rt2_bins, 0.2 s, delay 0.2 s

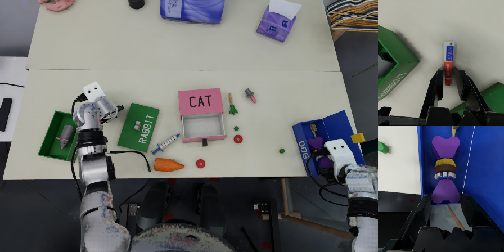R 280 -404 56, 24 -16 -96, 39 -89 25, 51. L 331 335 15, 22 37 -90, 73 -68 -10, 20. Camera 146 34 691, 27 2 -96, 19 -98 3

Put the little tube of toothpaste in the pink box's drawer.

0 128 128 128 128 128 128 224 128 128 128 128 128 128 205
